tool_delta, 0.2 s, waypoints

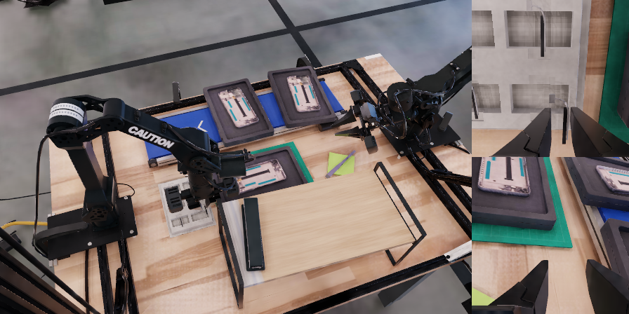R 290 793 692, -89 45 0, -15 -30 94, 23. L -84 845 470, -1 100 0, 95 1 30, 10. Camera 894, 0 80 60, 100 0 0

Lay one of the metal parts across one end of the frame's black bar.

R500500500500500500499 L503533489500500500490
